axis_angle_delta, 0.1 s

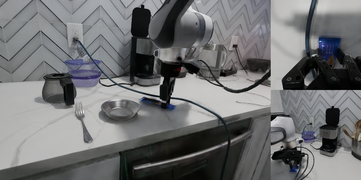R 473 -104 15, 1 0 -100, -53 85 -1, 38. Camera 49 325 262, 79 -53 -32, -54 -84 6

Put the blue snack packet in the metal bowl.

position: -0.3 0.4 0.2; rotation: -0.03 0.13 0.99 3.6; gripper: 0.0
